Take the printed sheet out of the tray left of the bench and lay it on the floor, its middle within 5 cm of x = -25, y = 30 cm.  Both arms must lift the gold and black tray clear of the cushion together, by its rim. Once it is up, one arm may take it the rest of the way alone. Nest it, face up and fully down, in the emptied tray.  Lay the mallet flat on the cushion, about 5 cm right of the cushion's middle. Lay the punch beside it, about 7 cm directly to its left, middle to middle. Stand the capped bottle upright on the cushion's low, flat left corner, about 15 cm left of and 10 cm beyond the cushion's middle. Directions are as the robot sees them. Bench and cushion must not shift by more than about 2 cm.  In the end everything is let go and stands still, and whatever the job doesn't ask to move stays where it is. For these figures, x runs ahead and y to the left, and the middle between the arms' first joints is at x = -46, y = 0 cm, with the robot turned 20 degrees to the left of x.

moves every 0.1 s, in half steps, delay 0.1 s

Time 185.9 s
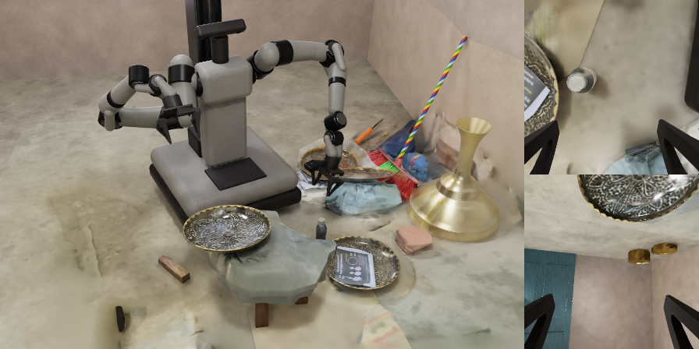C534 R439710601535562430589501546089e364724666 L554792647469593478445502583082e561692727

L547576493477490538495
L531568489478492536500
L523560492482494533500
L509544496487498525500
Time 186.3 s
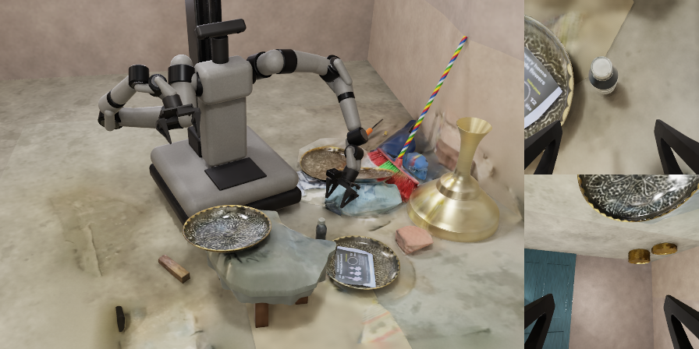C534 R439710601535562430589501546089e364724666 L565804645452578460439502579077e562705725

L503532495491500518500
L493514496496502512500
L493504496
L494500499
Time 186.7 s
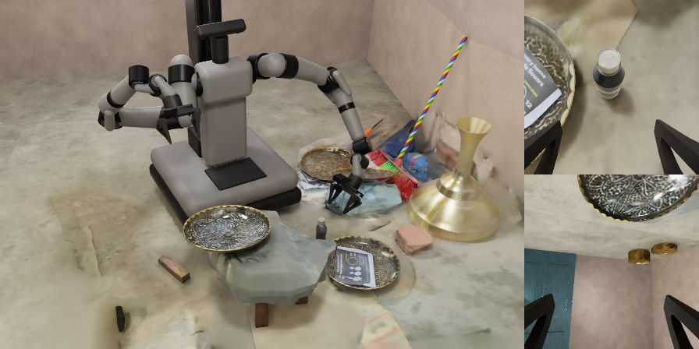C534 R439710601535562430589501546089e364724666 L567810644445571456438500578077e562715723

L494500499
L494500499
L494500499
L496500498
hold
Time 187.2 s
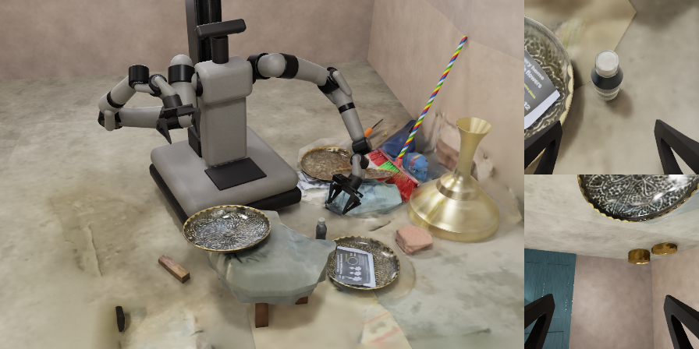C534 R439710601535562430589501546089e364724666 L566810644444571456438500579077e562715723

hold
hold
hold
L492512493500504500495
L486522483500510500495
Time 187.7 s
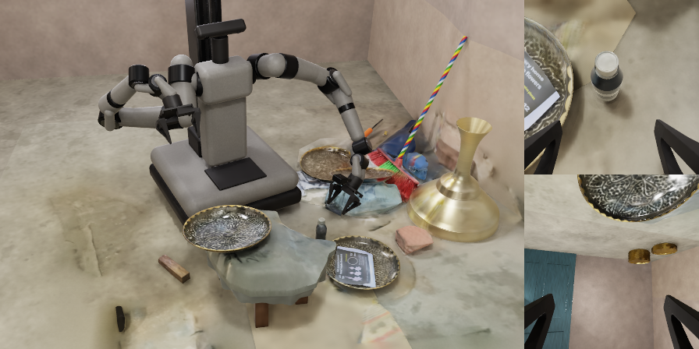C534 R439710601535562430589501546089e364724666 L566810644444570456438499579076e561716722

L465546468498522499500
L450564457498528499500
L438568455500520500500
L435564460501512503500
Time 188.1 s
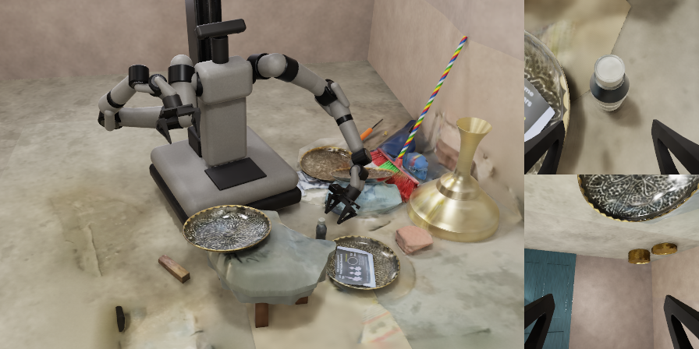C534 R439710601535562430589501546089e364724666 L561819638440571463449500586072e559725715

L453550473
L468538483
L480522491
L490514493
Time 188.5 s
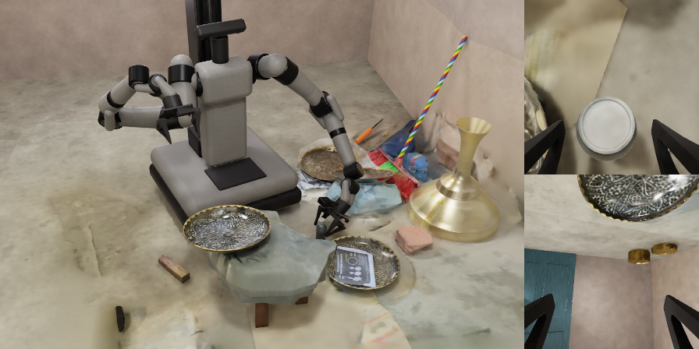C534 R439710601535562430589501546089e364724666 L551828633437570467452499588072e554734709

L500506496499500497465
L504504497499500497465
L503502499499500497477
L503502499499500497493
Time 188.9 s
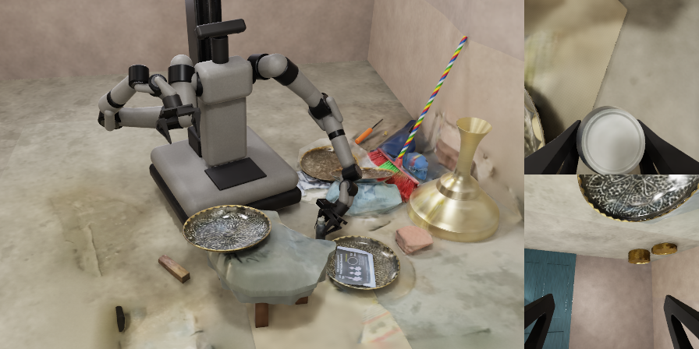C534 R439710601535562430589501546089e364724666 L551829632437570467452499588044e554735708

L502502501499500497493
L503502499499500497493
L504502500
hold
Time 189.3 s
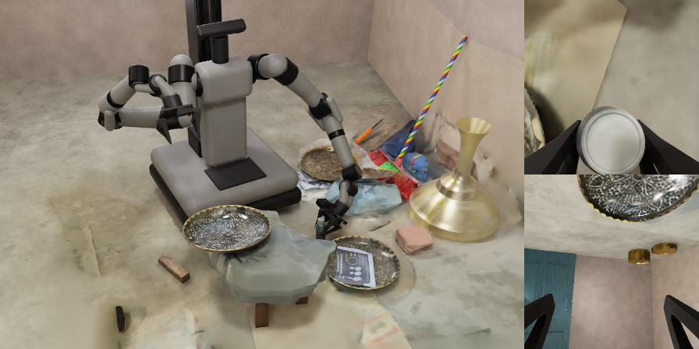C534 R439710601535562430589501546089e364724666 L551829632437570467453499588044e554735708

hold
hold
hold
hold
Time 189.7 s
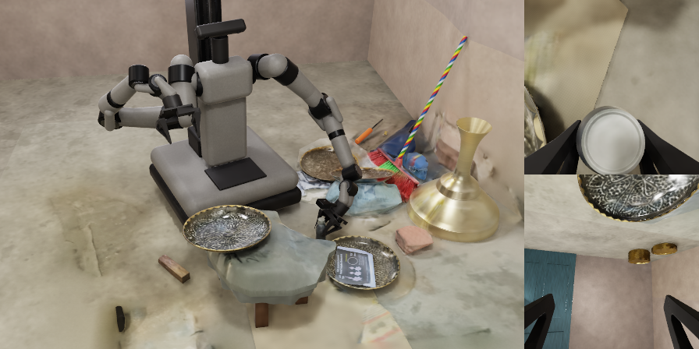C534 R439710601535562430589501546089e364724666 L551829632437570466452500588044e554735708

L503494499
L501488498
L499466490502496501490
L495446479504494505490
L501412453503490506490
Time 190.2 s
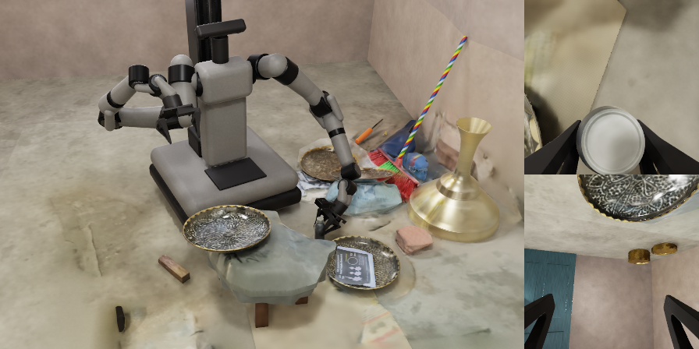C534 R439710601535562430589501546089e364724666 L549827632438571467451498587043e555732710

L504396438504488505504
L506382426505486503500
L507380420504486502500
L510382414502486501490
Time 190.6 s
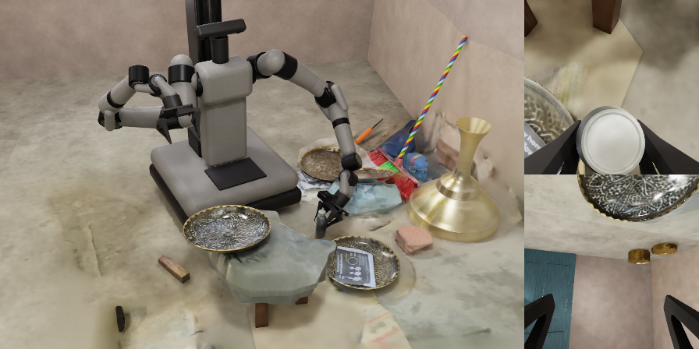C534 R439710601535562430589501546089e364724666 L549809620439571464443492582043e559722710

L511382413501486498490
L506386405499484497504
L494384397496486498500
L485392389495486497500
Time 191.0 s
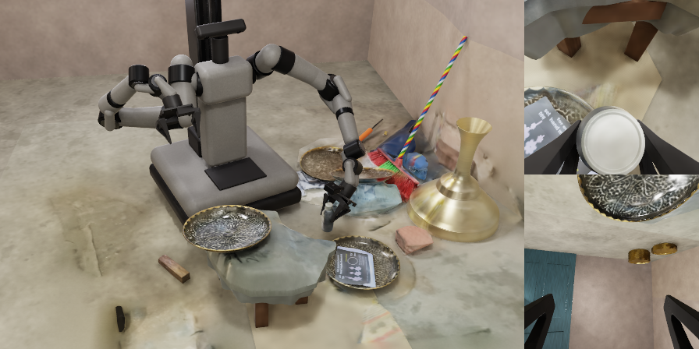C534 R439710601535562430589501546089e364724666 L553787603446574459432491573043e561713703

L486396383495482497490
L474408375494480499490
L468422374493476501504
L456442370491472500500
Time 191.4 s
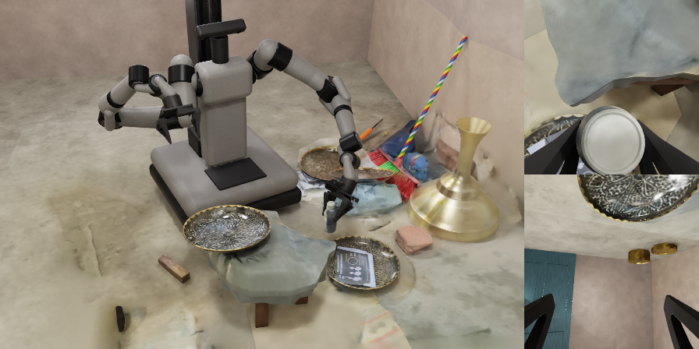C534 R439710601535562430589501546089e364724666 L551772580457575449421496561043e557711689

L449454368490470501500
L446468380492472502490
L450474391492474502490
L463480421493480501504
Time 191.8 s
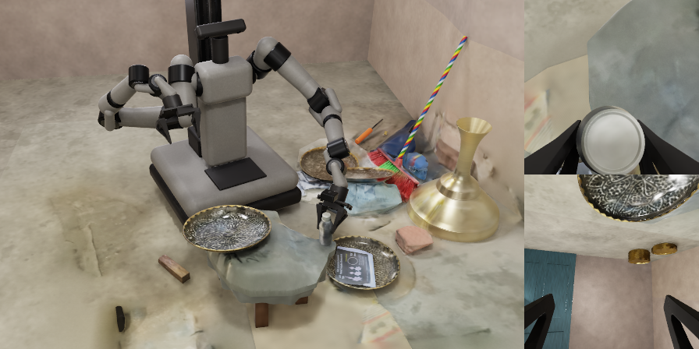C534 R439710601535562430589501546089e364724666 L545767560469573438410499544043e549714675

L470484445495488502500
L483488473496496503500
L494490490499498502490
L497490496
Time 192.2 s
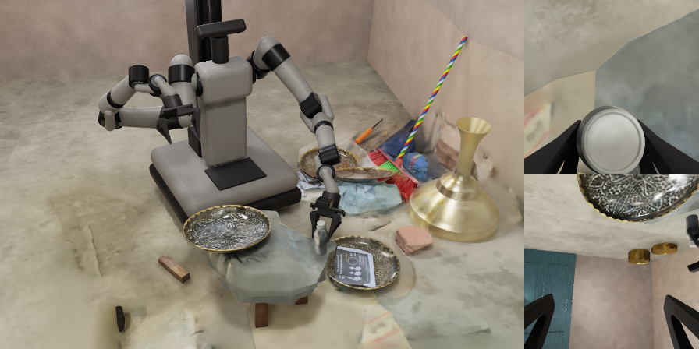C534 R439710601535562430589501546089e364724666 L542767551475571434407500536043e542714667

L496490495499500502504
L496488495
L494486494
L496490495499502502490
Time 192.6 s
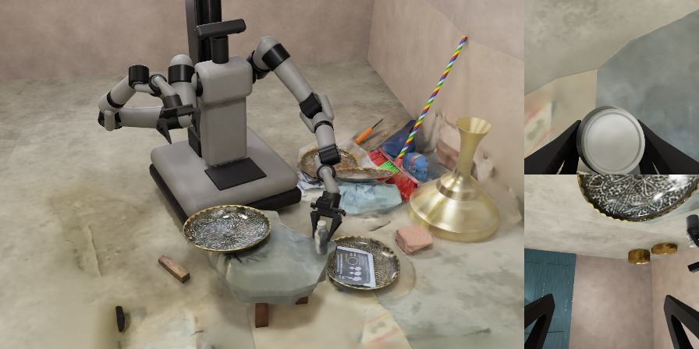C534 R439710601535562430589501546089e364724666 L542766551475571434407501536043e542714667

L496494498
L494496499499502502504
L496500500
hold
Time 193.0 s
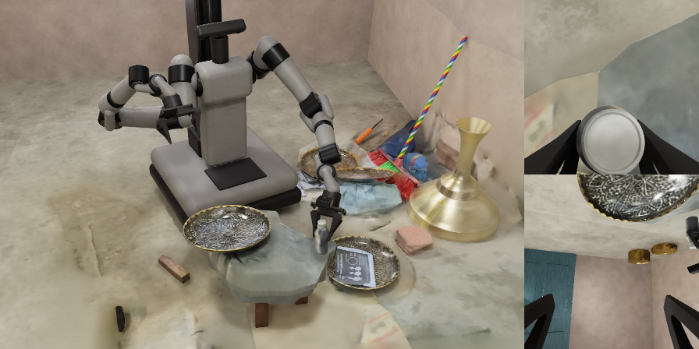C534 R439710601535562430589501546089e364724666 L542765551475571434407501536043e542714667

hold
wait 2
L502508501
L500516500
L497528501
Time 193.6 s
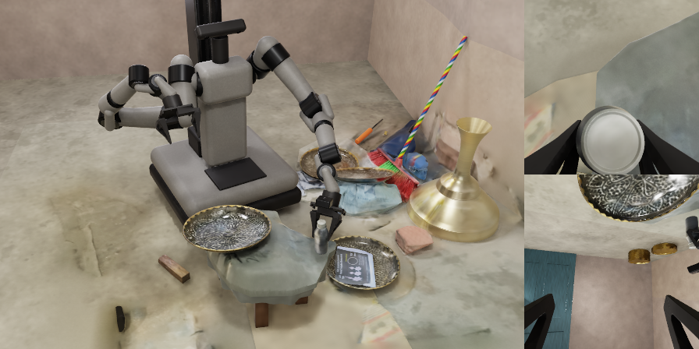C534 R439710601535562430589501546089e364724666 L542765550474571434407500537043e542714667

L497542501
L497540501
L496534500
L494518499
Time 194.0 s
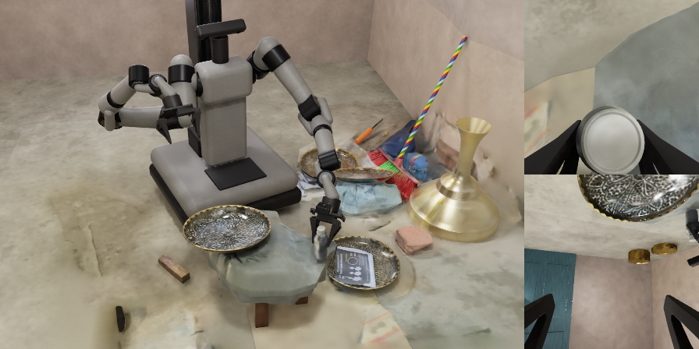C534 R439710601535562430589501546089e364724666 L542773551474571435407500536043e541717666

L495508497
L497502496
L499502497
L498500499
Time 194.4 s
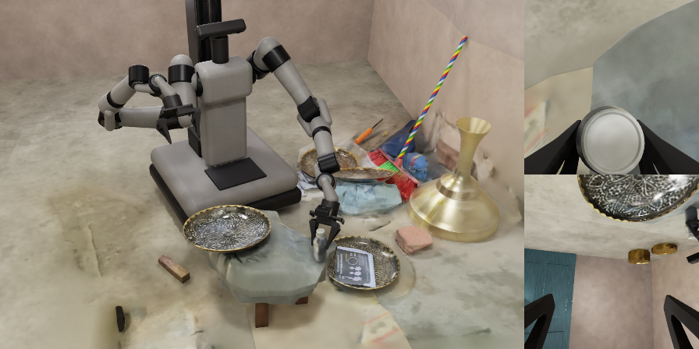C534 R439710601535562430589501546089e364724666 L541774551474571434407500536043e540717666

hold
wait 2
L500502500500500500530
L500502500500500500530
L500500500500500500521
